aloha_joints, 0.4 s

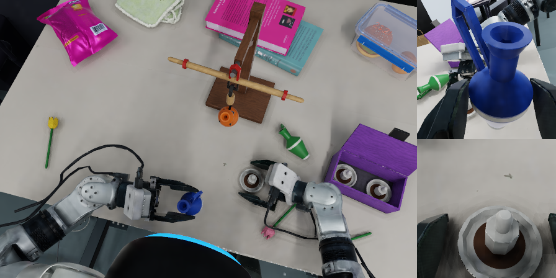R joints -30 -33 25 28 20 -12 66, 276 -56 14, 12 91 -39, 99 -14 -2, 71. L joints 2 62 -20 -22 -33 -28 -47, 171 45 134, 13 -99 -6, -94 -10 -31, 42. Camera 88 -9 693, 36 9 -93, 25 -97 0
[0.036, 1.075, -0.350, -0.386, -0.582, -0.490, -0.822, 0.50, -0.525, -0.581, 0.444, 0.493, 0.344, -0.202, 1.154, 0.85]

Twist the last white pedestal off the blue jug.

[0.036, 1.075, -0.350, -0.386, -0.582, -0.490, -0.822, 0.33, -0.501, -0.685, 0.415, 0.288, 0.409, -0.051, 1.152, 0.85]
